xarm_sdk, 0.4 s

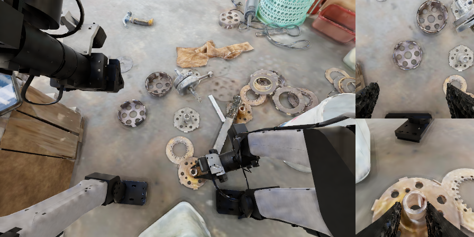R 81 -47 22, -32 84 -44, 94 34 -2, 31. L 256 201 267, 36 -2 -93, 0 -100 2, 82. Camera 57 -4 554, 38 6 -92, 8 -100 -3
right.set_servo_cartesian([81.3, -47.4, 22.0, -177.5, -63.6, 107.8])
right.set_gripper_position(281)
left.set_servo_cartesian([255.5, 201.2, 266.8, 178.6, -21.1, 0.7])
left.set_gripper_position(740)

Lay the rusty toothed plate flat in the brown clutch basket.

right.set_servo_cartesian([82.4, -47.3, 23.9, -179.4, -63.5, 109.6])
right.set_gripper_position(0)
left.set_servo_cartesian([255.4, 201.3, 266.8, 178.7, -21.1, 0.7])
left.set_gripper_position(729)
